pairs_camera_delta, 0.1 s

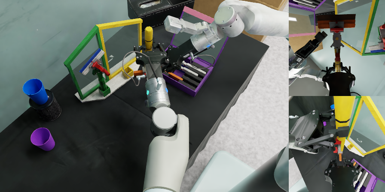R 59 -106 847, -75 43 50, -13 -84 53, 26. L 13 -159 742, -14 -89 43, -99 12 -7, 22. Camera 840, 0 -52 -86

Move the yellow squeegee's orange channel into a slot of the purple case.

R: position x=-2 y=+2 z=+2 rotation rx=+0.4 ry=-0.2 rz=+0.1 grip=-1 | L: position x=+0 y=+0 z=+0 grip=-22
